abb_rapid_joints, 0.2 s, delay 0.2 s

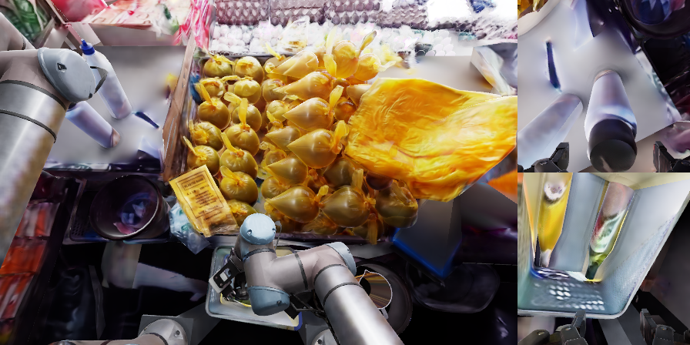R joints 107 -89 140 -120 -68 -90, 184 52 25, -41 28 -87, -90 -28 34, 60. L joints 94 -77 81 -108 -71 -47, 631 511 343, 23 34 -91, -81 59 1, 88. Camera 227 -56 821, 38 5 -92, 4 -100 -4
T_ROB_R: MoveAbsJ [106.7,-89.5,139.8,-120.3,-67.7,-90.1], vmax, fine, tool0;
T_ROB_R: g_MoveTo 59.6;
T_ROB_L: MoveAbsJ [93.8,-77.4,80.5,-108.1,-71.4,-47.2], vmax, fine, tool0;
T_ROB_L: g_MoveTo 87.5;

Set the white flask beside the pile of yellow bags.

T_ROB_R: MoveAbsJ [105.2,-92.0,137.4,-115.1,-63.6,-94.4], vmax, fine, tool0;
T_ROB_R: g_MoveTo 87.6;
T_ROB_L: MoveAbsJ [94.1,-76.9,80.9,-108.9,-71.5,-46.9], vmax, fine, tool0;
T_ROB_L: g_MoveTo 87.6;
